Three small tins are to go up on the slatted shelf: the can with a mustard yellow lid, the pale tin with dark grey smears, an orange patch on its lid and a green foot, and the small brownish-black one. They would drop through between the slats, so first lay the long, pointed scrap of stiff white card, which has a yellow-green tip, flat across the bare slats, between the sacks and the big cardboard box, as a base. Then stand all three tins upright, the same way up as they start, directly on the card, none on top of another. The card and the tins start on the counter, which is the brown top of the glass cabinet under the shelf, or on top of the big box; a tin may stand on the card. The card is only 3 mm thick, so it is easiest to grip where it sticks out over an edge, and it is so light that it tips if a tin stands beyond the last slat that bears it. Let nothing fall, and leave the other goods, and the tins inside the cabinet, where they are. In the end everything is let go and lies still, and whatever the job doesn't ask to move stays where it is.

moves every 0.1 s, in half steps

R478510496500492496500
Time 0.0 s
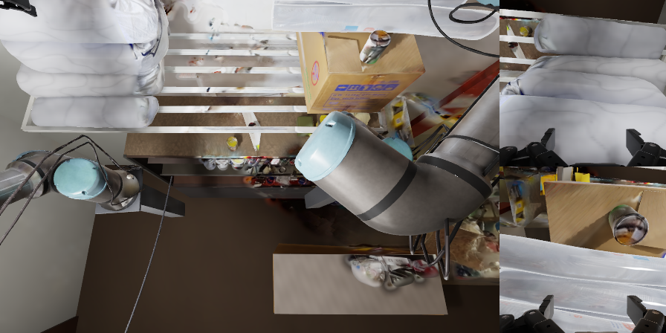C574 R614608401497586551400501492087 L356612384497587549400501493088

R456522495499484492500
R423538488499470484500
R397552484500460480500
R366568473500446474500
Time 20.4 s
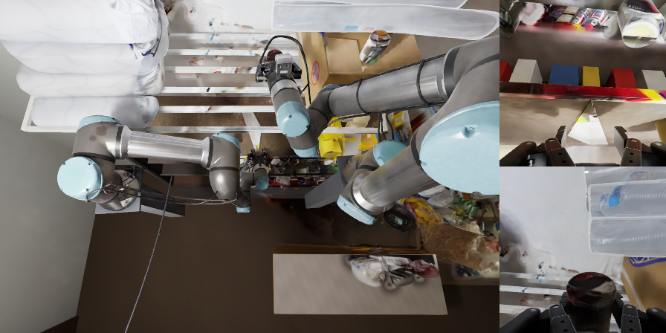C574 R520656388492541591600500508053 L512850382493556582400500492063

L497536536
L498530532
L498522522
L499514516
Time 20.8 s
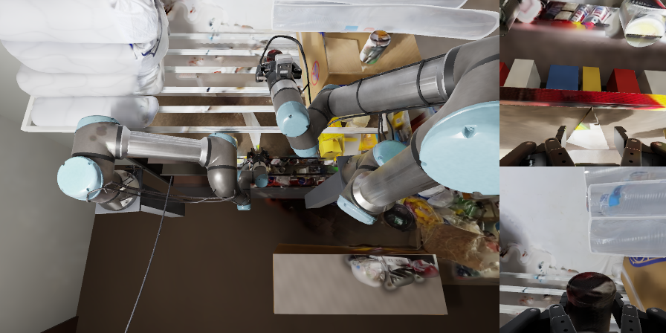C574 R520656388492541591600500508053 L511854386493556582400500492063

L499510508
L502506502
L502504500500502500460
L502502500500502500460
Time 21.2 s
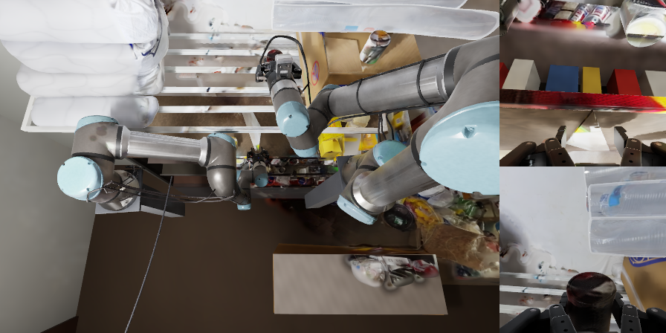C574 R520656388492541591600500508053 L511855386493556582400500492063

L502500500500502500460
hold
L500500502500500500460
L500500502500500500466
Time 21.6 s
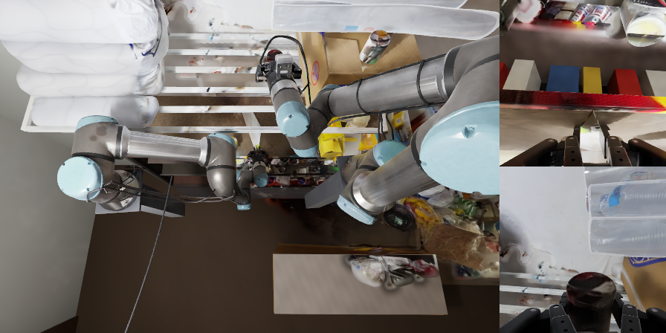C574 R520656388492541591600500508053 L512855386494556582400500492027

L500500502500500500474
L500500502500500500474
L500500500500500500474
hold
L498494498
L498486494
L491484481
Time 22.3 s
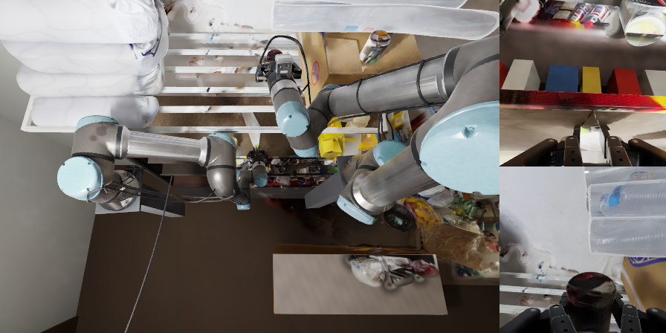C574 R520656388492541591600500508053 L511855386494556582400500492027

L491480467
L482484444
L476488428
L470494419
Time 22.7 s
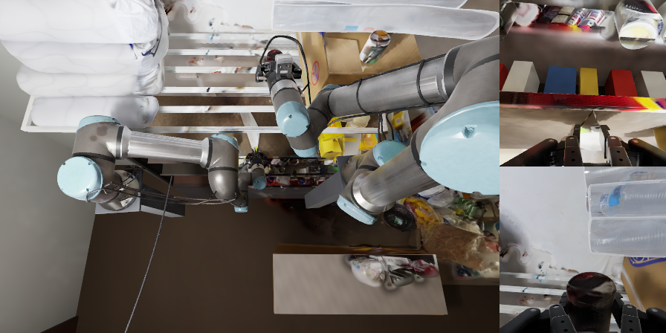C574 R520656388492541591600500508053 L508853381494556583400500492027

L469496415
L474500426
L479502438
L485502457
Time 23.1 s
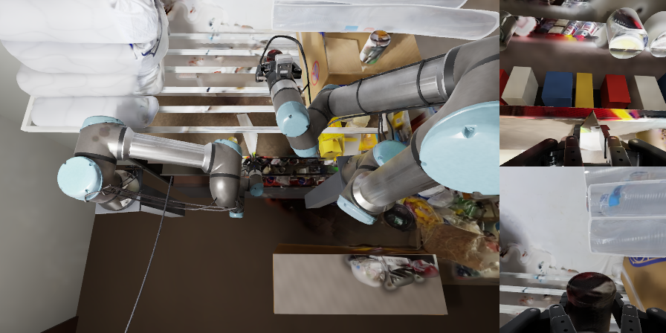C574 R520656388492541591600500508053 L505853372494556583400500492027

L492502471
L495500482500500500536
L499500488500500500536
L501498492500500500536
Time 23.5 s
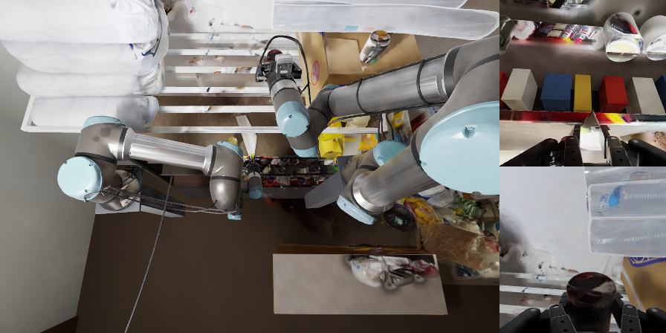C574 R520656388492541591600500508053 L503854370494556583400500492030

L502498494500500500536
L504498496500500500530
L504498496500500500513
L504498496
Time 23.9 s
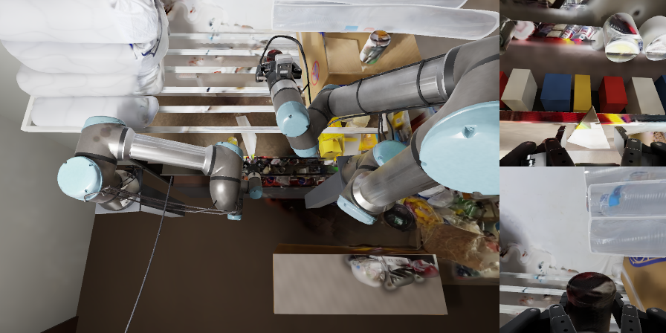C574 R520656388492541591600500508053 L503854369493556583400500492063

L504498498
hold
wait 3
L498502500503502508500
L498502500505504516500
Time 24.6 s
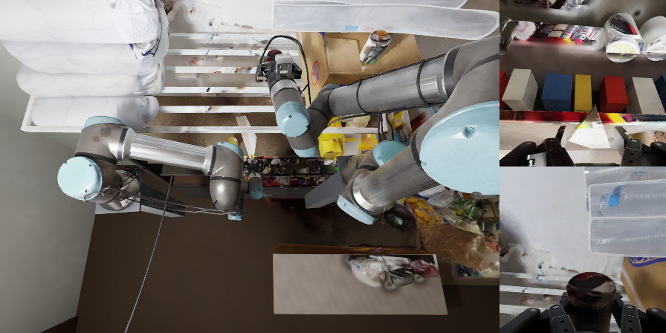C574 R520656388492541591600500508053 L504853369493556583400499492063

L498504498510508531500
L496504498513512541500
L494506496518516554500
L492506495519520562500
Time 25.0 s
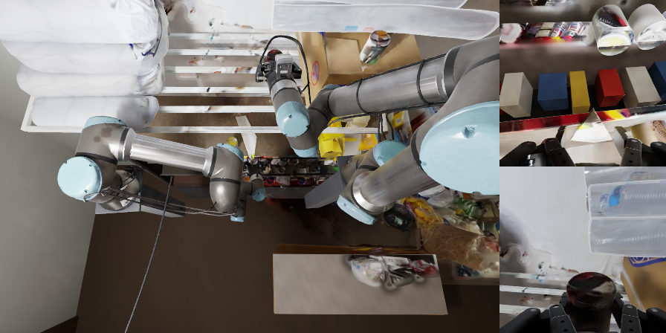C574 R520656388492541591600500508053 L504854369489550586401484496063

L494506494521522568500
L494506494521524570500
L494506494520524572500
L494504494520524572500
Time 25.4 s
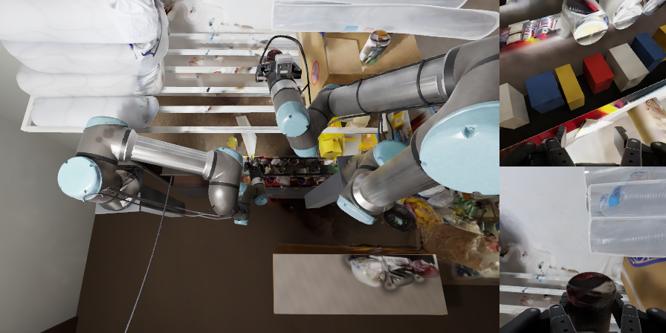C574 R520656388492541591600500508053 L504854368484539591410457503063

L494504494520524572500
L494504494521524570500
L496506494519524570500
L496506496519524568500
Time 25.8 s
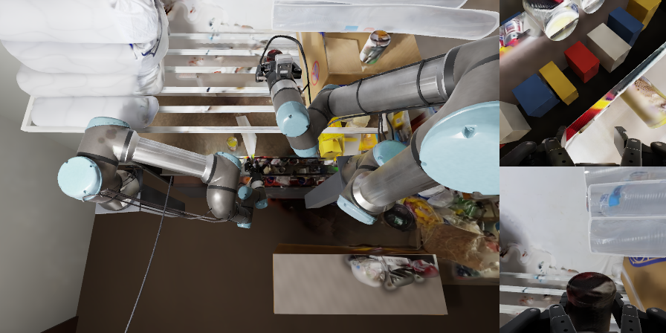C574 R520656388492541591600500508053 L504854367484527595426433506063

L496506496519522568500
L496506496517522566500
L496506494517522566500
L496506494515522565500
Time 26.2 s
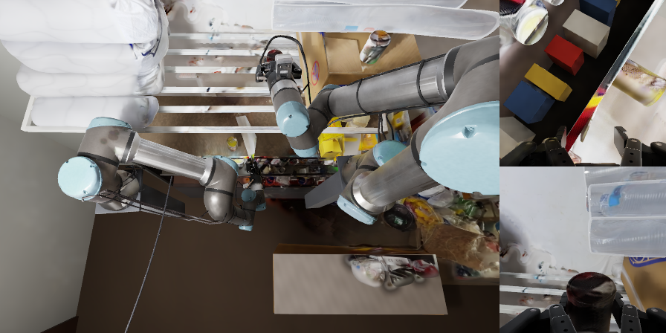C574 R520656388492541591600500508053 L504855366487516598448415506063

L496506494515522563500
L496506494515522563500
L496506496513520561500
L498508496513520559500
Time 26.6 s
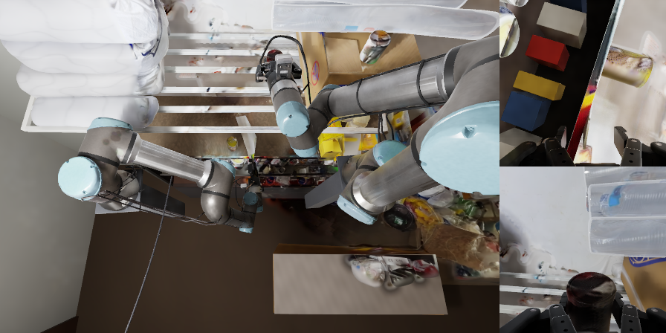C574 R520656388492541591600500508053 L504855366493507599472404505063

L498508496512518553490
L498506496510516549490
L496506496509512539478
L496504496505510533478
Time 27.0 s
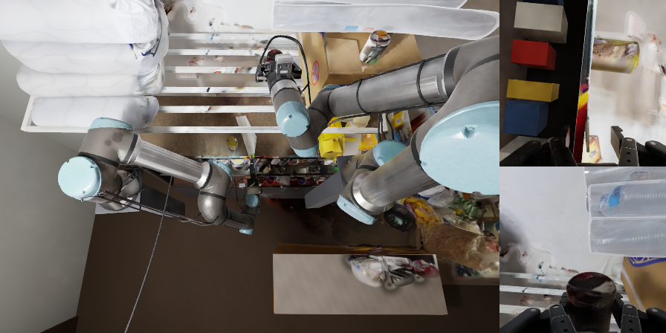C574 R520656388492541591600500508053 L504855365498502600492400501054

L496504498504508522460
L496504500503504514460
L496504500501504508460
L496504502502502506460
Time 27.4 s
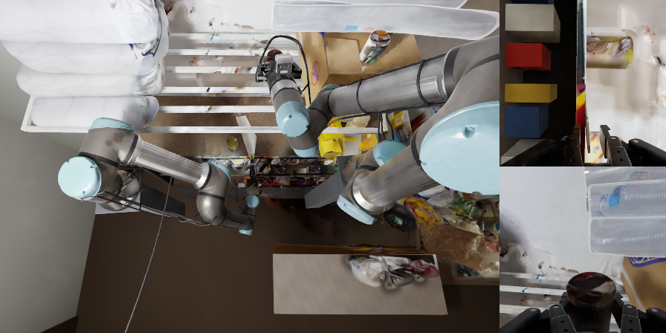C574 R520656388492541591600500508053 L504856365501500600499400500020

L496504502500502504473
L496504502500500502487
L496502502
hold
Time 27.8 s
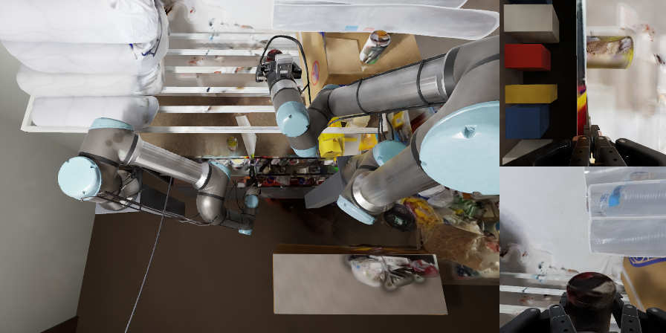C574 R520656388492541591600500508053 L504856365501500600501400500004

hold
hold
hold
hold
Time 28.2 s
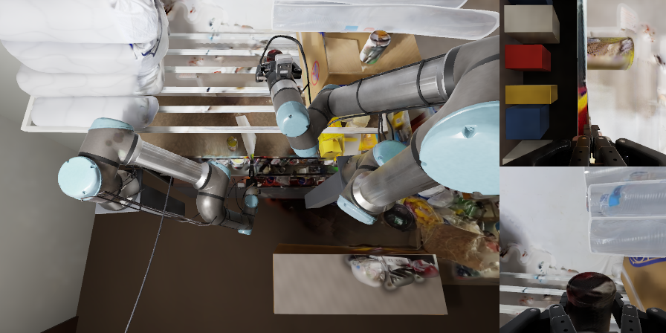C574 R520656388492541591600500508053 L503856365501500600500400500004

L504498500
L504484494
L503470488
L509440465
L514416443
L525388414
